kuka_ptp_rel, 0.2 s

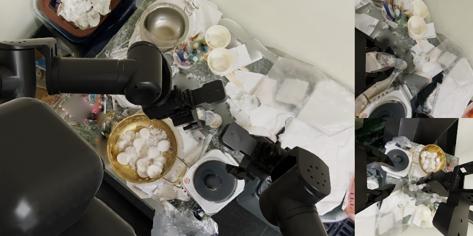R joints -52 -56 85 -104 -8 26 49, 356 -179 134, -7 35 -93, 98 18 0, 56. L joints -30 13 -58 -81 56 62 30, 392 -31 53, 29 -22 -93, -61 -79 0, 38. Camera 133 -174 1351, 16 14 -98, 64 -77 0

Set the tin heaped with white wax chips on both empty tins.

R: GRIP(56.5)
L: PTP_REL {A1 -0.08, A2 -0.09, A3 -0.35, A4 0.57, A5 -0.33, A6 -0.44, A7 -0.37}
L: GRIP(35.3)
